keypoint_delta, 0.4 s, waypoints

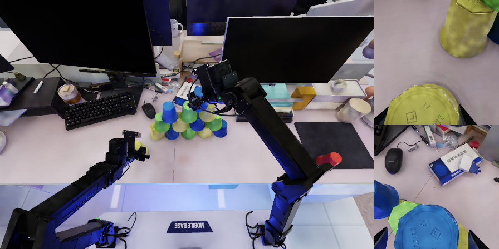R 48 509 442, -36 72 60, 86 0 51, 70. L -228 744 338, 14 71 69, 98 0 -20, 54. Camera 805, 0 85 53, 100 0 0

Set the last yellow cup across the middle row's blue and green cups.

R542477455503496514518497505 L506432502492500499523499498
